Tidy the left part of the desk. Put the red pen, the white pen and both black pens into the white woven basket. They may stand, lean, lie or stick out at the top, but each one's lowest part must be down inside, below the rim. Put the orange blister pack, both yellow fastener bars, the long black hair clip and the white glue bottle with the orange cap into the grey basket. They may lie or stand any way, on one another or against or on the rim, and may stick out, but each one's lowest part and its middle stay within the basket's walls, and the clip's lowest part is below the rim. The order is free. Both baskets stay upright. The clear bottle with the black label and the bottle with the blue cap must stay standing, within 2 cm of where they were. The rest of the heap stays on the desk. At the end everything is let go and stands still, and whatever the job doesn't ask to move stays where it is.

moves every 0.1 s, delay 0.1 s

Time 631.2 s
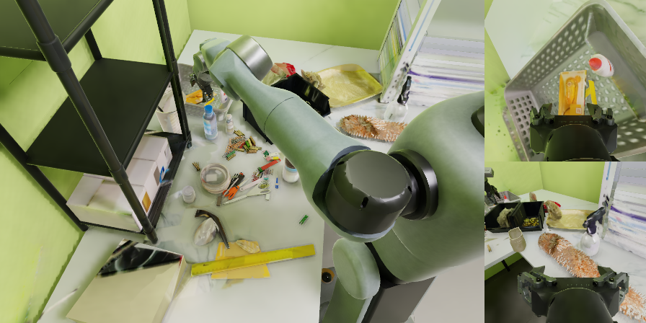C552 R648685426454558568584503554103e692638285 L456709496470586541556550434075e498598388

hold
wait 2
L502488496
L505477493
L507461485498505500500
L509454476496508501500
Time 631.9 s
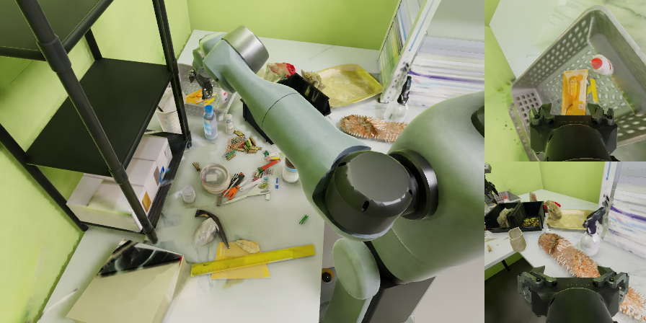C552 R648685426454558568584503554103e692638285 L457700493471586541554550433075e495588384

L508453468494511502500
L510456464492514502500
L510462458491516501500
L508464456491517502500
L508475458493515502500
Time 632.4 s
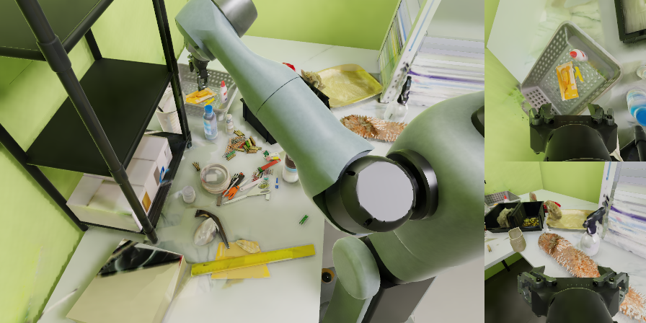C552 R648685426454558568584503554103e692638285 L459677474476590536533543416075e488562371

L509485463494513501500e488477471
L509492463494512500500e488483473
L510495465495511500500
L510497464495512501500
L510501461494512500500
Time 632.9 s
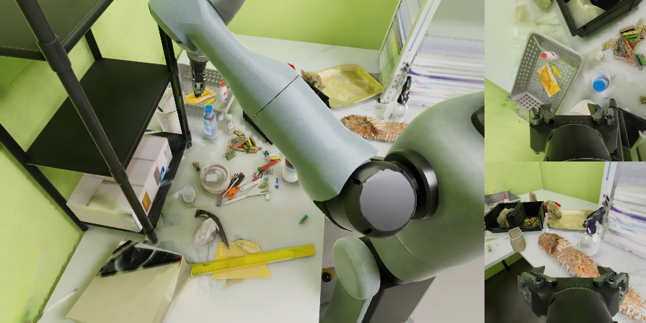C552 R648685426454558568584503554103e692638285 L463671457482593533511535407075e484550358

L506502475496507499500
L506504477497507500500e492497484
L508506469496510501500
L511508463496511499500
L508505475497507499500
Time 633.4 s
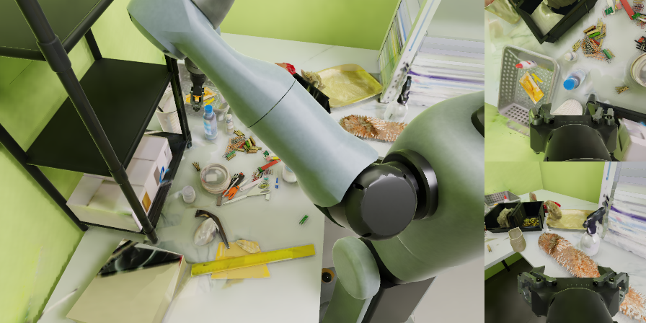C552 R648685426454558568584503554103e692638285 L466673442487595529495529404075e481546348

L507507474497506500500
L509509470497510500500
L510512463496511499500
L507508474497506500500
L508508476497506500500e492503485
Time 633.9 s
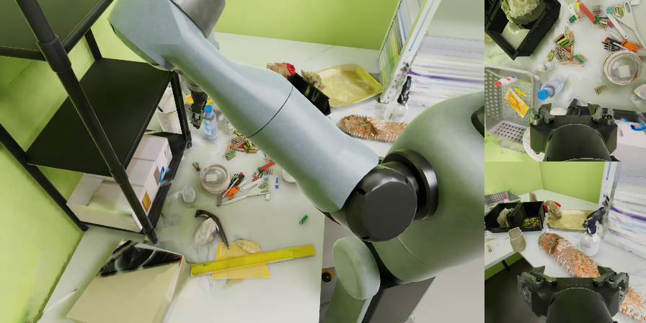C552 R648685426454558568584503554103e692638285 L469677428490596526482524405075e478545339

L508511471497509500500e490504481
L511514464496510499500
L509509475497507499500
L508509476497507499500
L508511471497509500500
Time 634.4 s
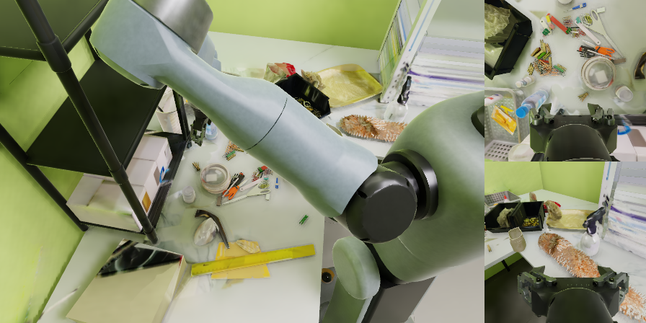C552 R648685426454558568584503554103e692638285 L472681415493597523467519408075e476545332

L510514464496509500500
L508510475497506499500e494504486
L508509476497507499500e493506485
L508511471497509500500
L511514465496510499500
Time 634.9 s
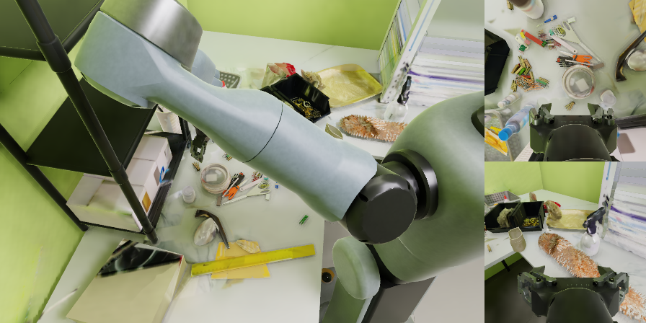C552 R648685426454558568584503554103e692638285 L475687401496598518453514413075e474546325

L508509475497507499500
L507508476497507500500
L508510471497509500500
L511514463496510499500e496504485
L508509475497507499500e496504489
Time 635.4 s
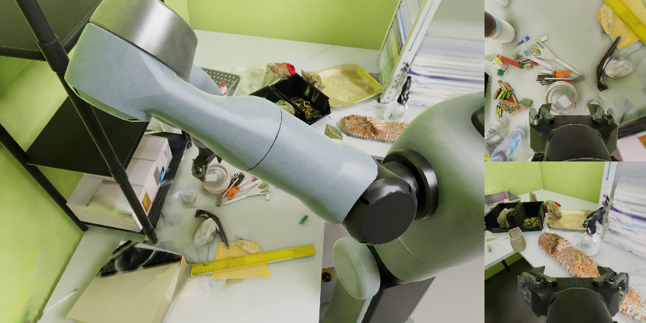C552 R648685426454558568584503554103e692638285 L479692386498599513440509421075e473546320

L508509476497506499500
L507510471497509501500
L510513463495511500500
L509508475497507499500
L507508475497506499500e498502492
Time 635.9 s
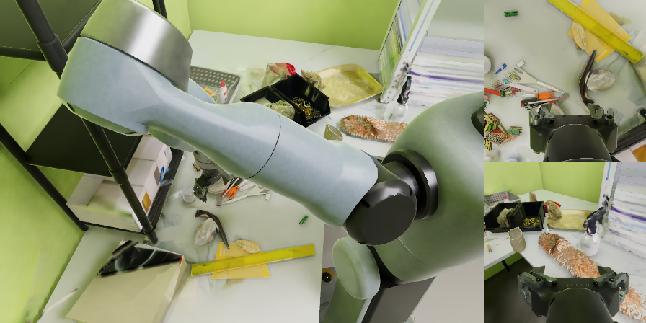C552 R648685426454558568584503554103e692638285 L482697373500600508429505430075e472547316

L507511470497509500500
L509512465496509500500
L508508475497506500500
L506507480497505499500
L504506481498505500500
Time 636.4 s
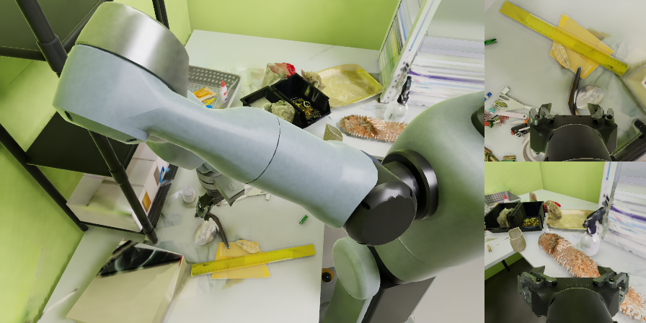C552 R648685426454558568584503554103e692638285 L485701361500600504420502440075e472547314

L503506481498504500500
L505505484498504499500
L502504488498503500500
L502503490498502500500
L502503491
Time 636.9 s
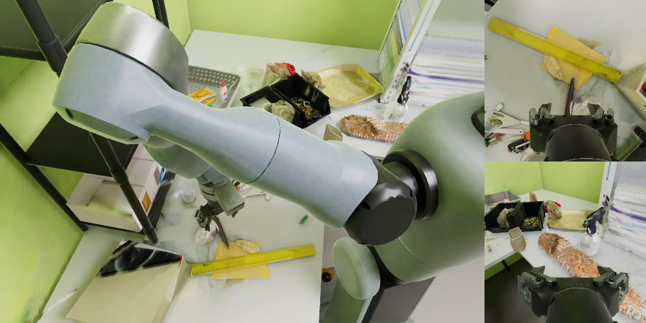C552 R648685426454558568584503554103e692638285 L486704354500600501416501446075e472547314

L502503491499502500500
L502502492
L502502492499502500500
L501502493
L501501495
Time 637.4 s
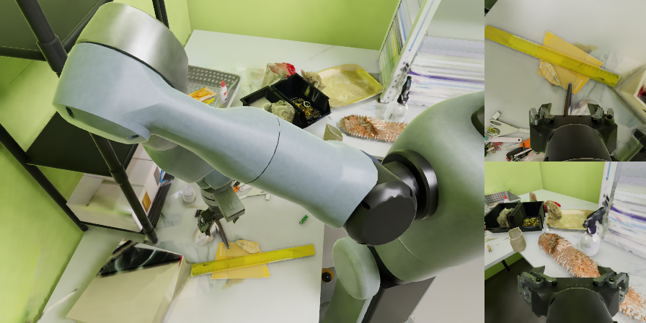C552 R648685426454558568584503554103e692638285 L487705351500600500414500448075e472547315

L500501497
hold
hold
hold
L500509499499500500461
L500516499500500500461
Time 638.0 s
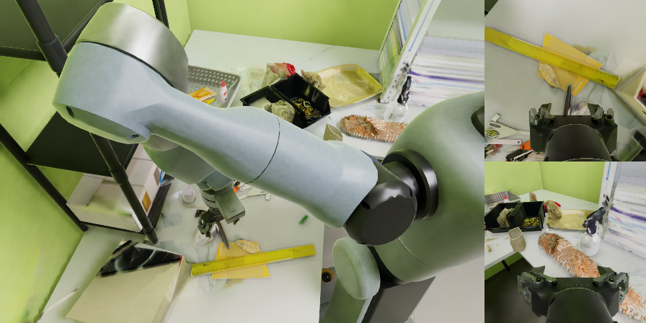C552 R648685426454558568584503554103e692638285 L487706350500600499414500449066e471548315

L499517500500500500471
L499513500499500500489
L498509501
L498507500
L499507500
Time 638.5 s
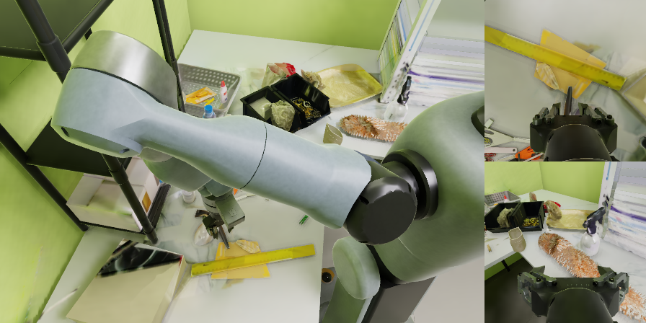C552 R648685426454558568584503554103e692638285 L487713350501600499414500449037e467555316

L499507500
L499506500
L499506500
L499507500
L499504500
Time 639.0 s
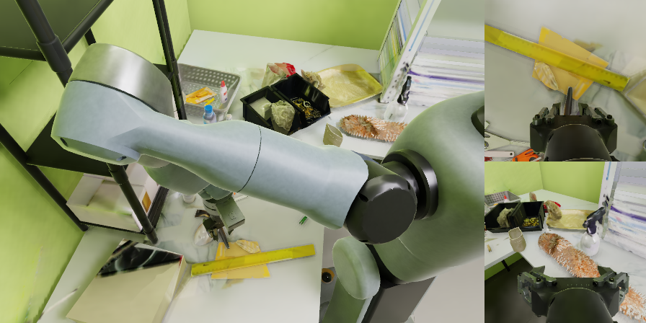C552 R648685426454558568584503554103e692638285 L487716350501600499414500449037e466558316

hold
hold
hold
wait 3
L500501500500500500462
L500502500500500500462
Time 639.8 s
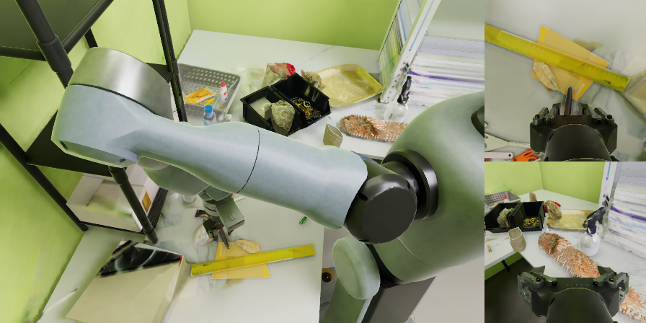C552 R648685426454558568584503554103e692638285 L487716350500600499414500449026e465559316

L500501499500500500474
L500501499500500500476
L500500499500500500476
L500500499500500500476
L501497499505500494490
L501493500511500488490
L497492499512499486490
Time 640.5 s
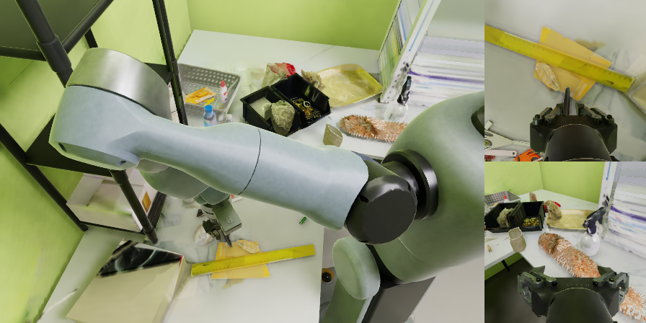C552 R648685426454558568584503554103e692638285 L489715350510599507414513450024e466557313

L494493500512499487490
L493493500512499488490
L494494500512499488490
L495494499511499488490
L494493499509499490490
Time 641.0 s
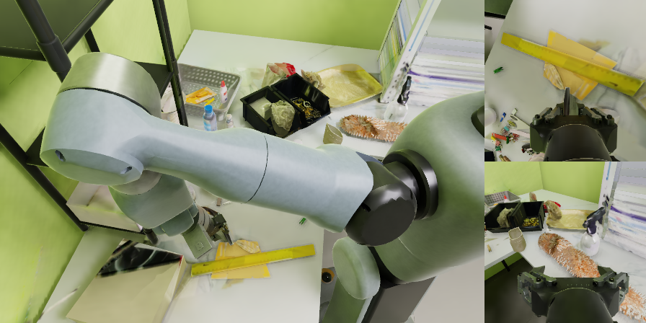C552 R648685426454558568584503554103e692638285 L489711350534589528422544456024e468554307

L493488500505500495490
L495484501
L498489501
L502496500
L502499500
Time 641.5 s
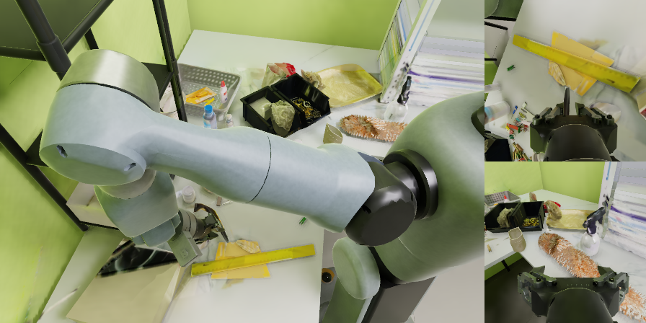C552 R648685426454558568584503554103e692638285 L487707350538587532424549458024e469552307

L501499501
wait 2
L501492510500498501490
L502486519499496502490
L503482528500496503490
L504483532500495503490
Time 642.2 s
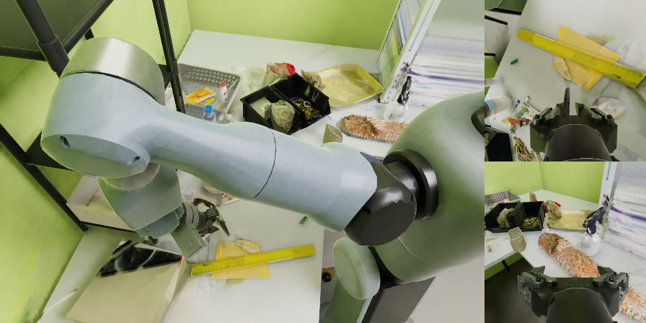C552 R648685426454558568584503554103e692638285 L487702357534588534425547453024e471549307

L504483533500495502490
L504489519
L503491519500498502490
L502490527499495503490
L504486535500496503490
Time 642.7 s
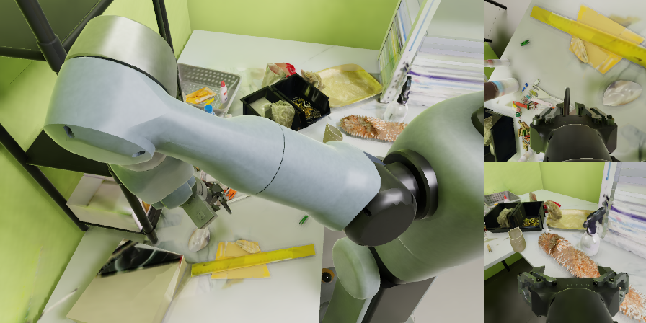C552 R648685426454558568584503554103e692638285 L488696371527589536428543446024e473545308

L503491521
L503492521500497501490
L502491527499495502490
L504488534500496503490
L503493520500498502490
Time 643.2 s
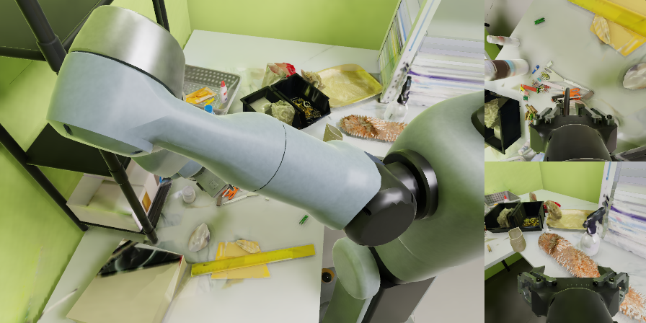C552 R648685426454558568584503554103e692638285 L488691385521590537430540441024e474545310

L502493521499497502490
L501492528499495503490
L502488536500495504490
L501494521500497502490
L500493522500497502490
